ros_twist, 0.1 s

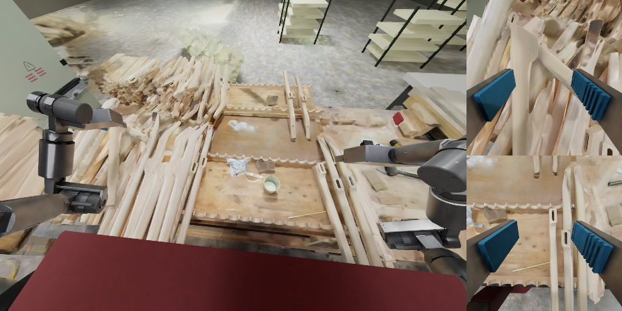R 400 -378 287, 50 1 -87, 0 -100 -1, 61. L 488 570 280, 55 26 -80, 35 -94 -7, 66. Base. Head 6 54. Camera 59 7 736, 58 6 -81, 10 -100 0

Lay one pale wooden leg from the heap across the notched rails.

right_twist: {linear: {x: 0.000, y: 0.000, z: 0.000}, angular: {x: 0.00, y: 0.00, z: 0.00}}
right_gripper: {position: 0.060}
left_twist: {linear: {x: -0.087, y: 0.079, z: -0.132}, angular: {x: 0.32, y: -0.19, z: 0.03}}
left_gripper: {position: 0.067}
cmd_vel: {linear: {x: 0.000, y: 0.000}, angular: {z: 0.00}}
head: {pan: 0.00, tilt: 0.00}
